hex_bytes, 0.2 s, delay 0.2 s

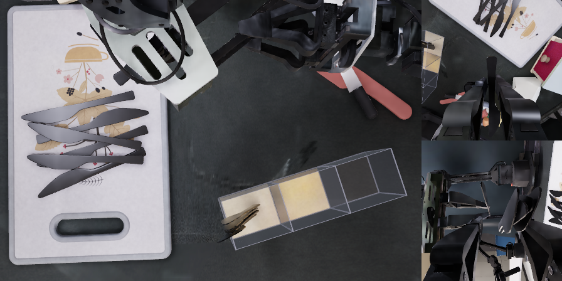R 48 488 146, -99 0 13, 0 100 -1, 37. L -56 465 115, 1 100 0, -62 1 78, 10. Camera 709, 2 100 7, 100 -2 0

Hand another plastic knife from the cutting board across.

80080080080080080059C73174F7FF800800800F35
